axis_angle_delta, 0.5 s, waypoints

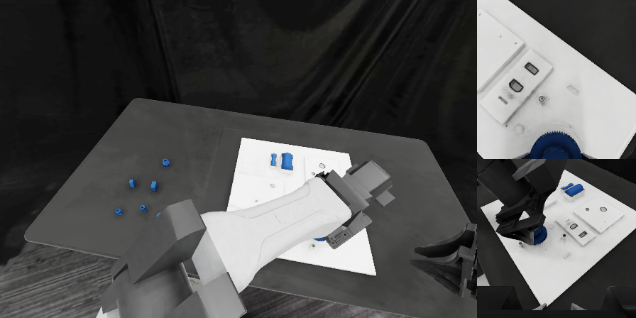R 287 -334 116, 48 64 -59, 79 -61 -2, 30. L 344 -159 49, 32 -38 -87, -77 -64 0, 58. Camera 128 34 548, 61 6 -79, 17 -98 5

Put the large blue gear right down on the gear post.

right position: 0.0 0.0 0.0; rotation: 0.16 0.49 -0.86 0.7
left position: -0.3 -0.1 -0.1; rotation: -0.73 -0.22 -0.64 0.2; gripper: 1.8
